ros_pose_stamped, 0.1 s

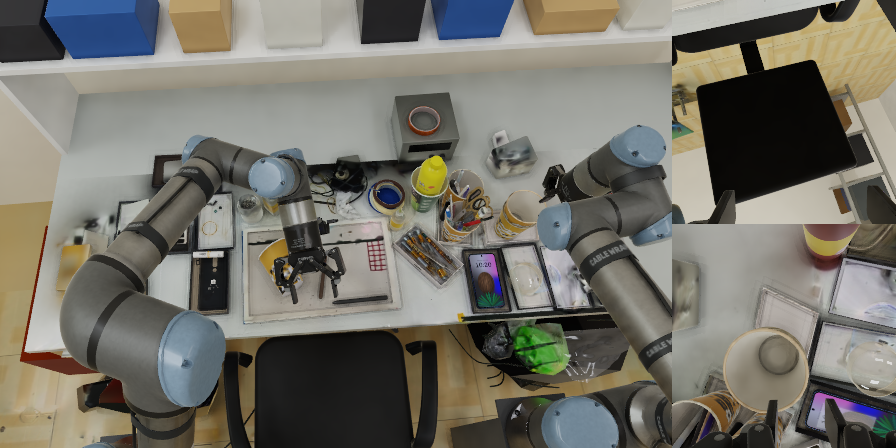R 460 -515 219, 13 8 -99, -97 -22 -14, 36. L 301 24 184, -88 -12 -47, 0 -97 26, 88. Camera 5 8 1220, 41 -4 -91, -9 -100 0
right_pose: {position: {x: 0.4596, y: -0.5151, z: 0.2189}, orientation: {x: -0.779, y: 0.622, z: -0.026, w: 0.070}}
right_gripper: {position: 0.0359}
left_pose: {position: {x: 0.3013, y: 0.0240, z: 0.1842}, orientation: {x: 0.854, y: -0.067, z: -0.504, w: 0.112}}
left_gripper: {position: 0.0876}

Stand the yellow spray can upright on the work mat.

right_pose: {position: {x: 0.4596, y: -0.5150, z: 0.2191}, orientation: {x: -0.779, y: 0.622, z: -0.026, w: 0.071}}
right_gripper: {position: 0.0357}
left_pose: {position: {x: 0.3160, y: 0.0520, z: 0.1389}, orientation: {x: 0.934, y: -0.035, z: -0.354, w: 0.014}}
